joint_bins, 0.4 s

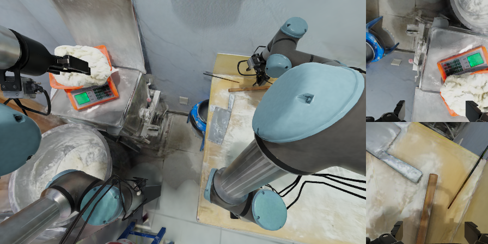R joints 68 -74 105 -128 -85 52, 599 -344 127, 14 4 -99, 95 28 15, 88. L joints 73 -127 112 -103 -81 -15, 371 334 428, 48 1 -88, 0 100 2, 88. Camera 72 -2 767, 38 2 -92, 2 -100 -2

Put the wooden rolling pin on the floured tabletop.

128 128 128 128 128 128 255 128 128 128 128 128 128 255
